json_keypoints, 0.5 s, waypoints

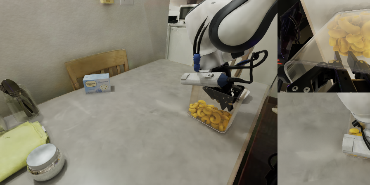R 404 -62 74, -42 -19 -89, 89 -30 -35, 19. Camera 350 437 374, 60 -61 -51, -72 -70 -2
{"arm": {"points": [454.3, -40.0, 180.2, 386.7, -56.4, 80.4, 421.4, -68.2, 66.6]}}

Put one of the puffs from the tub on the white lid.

{"arm": {"points": [454.7, -41.3, 163.9, 385.7, -58.6, 65.3, 420.0, -70.6, 51.1]}}
